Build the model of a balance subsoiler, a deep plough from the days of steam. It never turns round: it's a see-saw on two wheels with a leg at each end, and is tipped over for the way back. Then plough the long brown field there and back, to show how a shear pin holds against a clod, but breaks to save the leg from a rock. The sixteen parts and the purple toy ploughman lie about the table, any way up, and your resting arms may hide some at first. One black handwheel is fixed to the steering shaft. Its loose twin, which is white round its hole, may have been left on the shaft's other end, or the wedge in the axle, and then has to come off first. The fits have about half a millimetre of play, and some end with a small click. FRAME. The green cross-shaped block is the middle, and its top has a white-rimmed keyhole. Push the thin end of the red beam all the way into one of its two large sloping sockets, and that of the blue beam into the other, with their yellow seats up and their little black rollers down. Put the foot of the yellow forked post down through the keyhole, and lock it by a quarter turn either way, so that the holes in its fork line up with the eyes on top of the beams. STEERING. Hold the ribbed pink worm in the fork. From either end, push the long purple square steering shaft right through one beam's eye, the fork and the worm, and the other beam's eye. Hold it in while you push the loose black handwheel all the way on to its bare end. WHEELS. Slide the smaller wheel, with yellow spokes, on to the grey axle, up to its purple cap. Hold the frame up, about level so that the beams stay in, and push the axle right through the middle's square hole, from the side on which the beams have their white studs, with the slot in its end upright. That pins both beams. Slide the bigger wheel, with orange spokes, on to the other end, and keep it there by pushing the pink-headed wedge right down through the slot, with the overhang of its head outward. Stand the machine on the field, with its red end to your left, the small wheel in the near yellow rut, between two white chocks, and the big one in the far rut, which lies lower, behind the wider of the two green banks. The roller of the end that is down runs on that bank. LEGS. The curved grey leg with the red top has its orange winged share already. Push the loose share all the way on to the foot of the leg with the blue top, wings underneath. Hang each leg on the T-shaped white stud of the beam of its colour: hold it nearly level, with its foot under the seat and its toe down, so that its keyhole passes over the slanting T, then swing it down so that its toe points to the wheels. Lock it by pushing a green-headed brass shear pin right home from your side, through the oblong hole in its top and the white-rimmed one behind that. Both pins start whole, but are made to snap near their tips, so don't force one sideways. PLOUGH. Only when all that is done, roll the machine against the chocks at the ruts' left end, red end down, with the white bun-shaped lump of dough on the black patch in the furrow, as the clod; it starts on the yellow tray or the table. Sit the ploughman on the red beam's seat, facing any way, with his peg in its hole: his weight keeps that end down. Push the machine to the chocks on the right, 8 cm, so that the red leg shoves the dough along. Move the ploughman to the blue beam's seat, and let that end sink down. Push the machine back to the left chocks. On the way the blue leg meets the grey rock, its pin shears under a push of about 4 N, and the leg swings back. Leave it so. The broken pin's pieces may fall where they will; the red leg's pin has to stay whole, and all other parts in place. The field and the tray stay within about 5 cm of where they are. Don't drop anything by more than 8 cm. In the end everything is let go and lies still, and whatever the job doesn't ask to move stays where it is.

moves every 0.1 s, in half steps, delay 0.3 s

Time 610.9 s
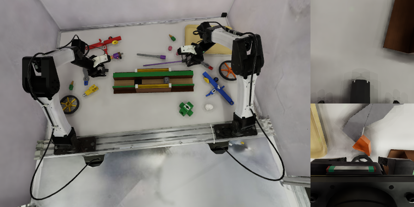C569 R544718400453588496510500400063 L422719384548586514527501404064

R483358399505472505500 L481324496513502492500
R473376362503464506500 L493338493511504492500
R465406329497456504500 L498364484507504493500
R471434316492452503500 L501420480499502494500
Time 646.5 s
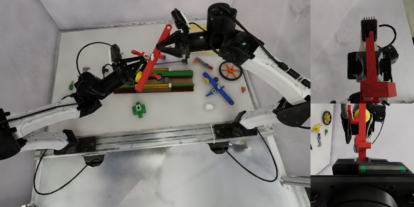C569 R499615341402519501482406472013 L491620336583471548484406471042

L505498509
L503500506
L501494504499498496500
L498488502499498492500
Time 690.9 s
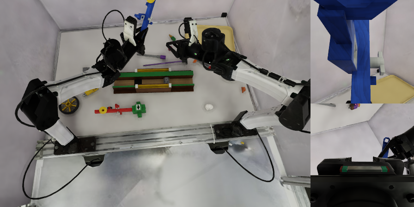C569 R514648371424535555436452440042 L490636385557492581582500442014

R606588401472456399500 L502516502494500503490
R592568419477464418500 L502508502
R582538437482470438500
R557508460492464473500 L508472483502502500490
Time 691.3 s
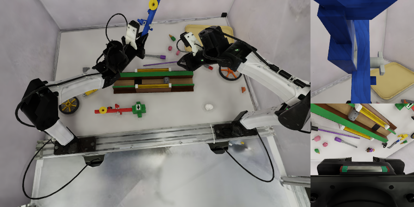C569 R528663358444576533429477434042 L489643385558501582582502442014

R533490475500456500500 L517444463
R516472486510436531500 L523458432500512518490
R510456485519418552500 L525464404499522534490
R499452480538404570500 L508498408500530548490
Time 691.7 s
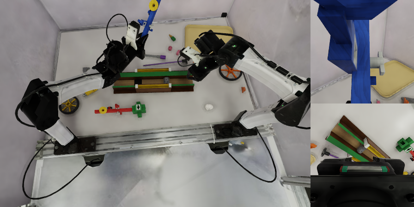C569 R538670348464592516436489424042 L489645385557504582582502443014

R485450478554394584500 L486546425498534559490
R477468477572394589500 L478594438494538563490
R473474481585398594500 L477634436489542566490
R474484485597410592500 L484640423488546562490
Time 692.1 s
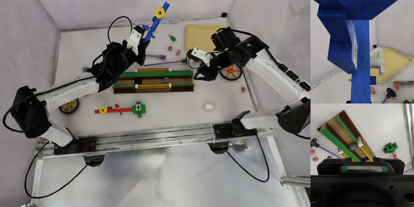C569 R544668347441581506468484406042 L491642373563515576574516435014

R474482487605420591500 L492622408491552556490
R460484491588440573504 L498596397496550547490
R451484494570456553500 L502578397500548542490
R446466505551470538500 L527554400505542536490
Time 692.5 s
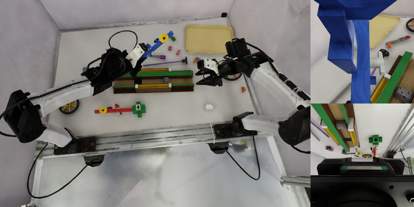C569 R542673344415553498508509401042 L487665364566542562554531421014

R447456509538480527500 L551536398510540529490
R463460511525488519500 L555518412511532521490
R477470507514494514500 L543514430512524515490
R488480504505496509500 L521510463508512511490
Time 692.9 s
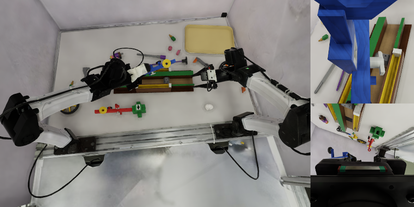C569 R537673344408538496519535408046 L487675352567555550533538414014

R494486501503496508500 L508506483505506505490
R496490497501496506500 L503504494
R496490497501496506500 L503502496
R496492497499496506500 L503502494
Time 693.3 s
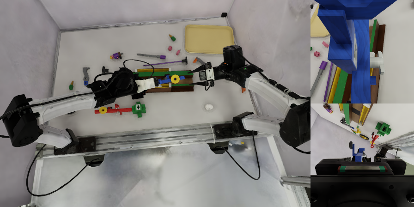C569 R534670345406534497519544412046 L493677342569558543519543412014

R497494494499496504500 L503502494
R497498494 L503502494
R499500496 L505500495
L505498495
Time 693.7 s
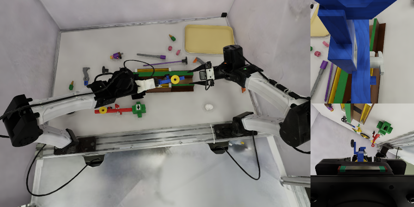C569 R533669346405532496519545413046 L493677342568558544518544412014

L504498497
hold
hold
hold
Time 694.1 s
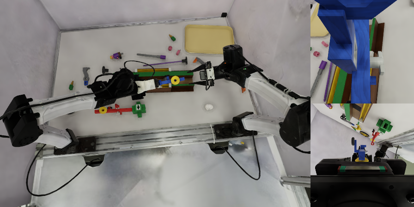C569 R533668345405531495519545413046 L493678341568559543518544412014

R490506499
R480510499
R471512498
R470512504
R471508512504508497500
R472508518504510499500
R478506519504510499500
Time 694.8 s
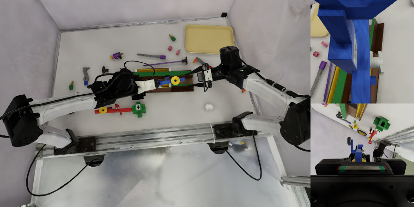C569 R530670343405531491522543412046 L493678341569559543518544412014

R480506519506510499500
R482502519506510499500
R482502517506508499500
R482504517506508499500
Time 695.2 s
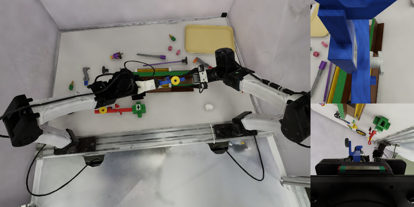C569 R526672342405531491522542412046 L493678341569559543518544412014

R482506517506508497500
R486504516506508499500
R490500515506508499500
R494498517506510499500
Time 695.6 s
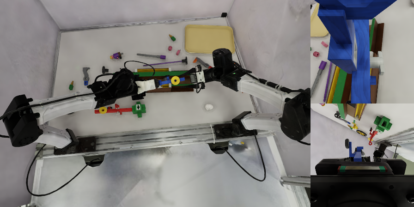C569 R523672343405531491522542412046 L493678341569559543518544412014

R496498515506508499500
R496500513504508499500
R498500512504508499460
R500500512504506499460
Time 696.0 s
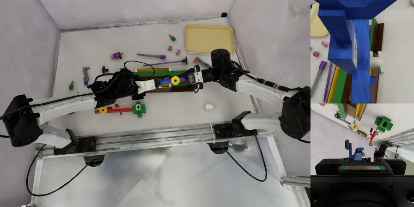C569 R522673343405531492522542412046 L493678341569559543518544412014

R499500510504506499468
R501500506502504498487 L501496504
R501500506502504498487 L501496504
R501502504502502498487 L501496504
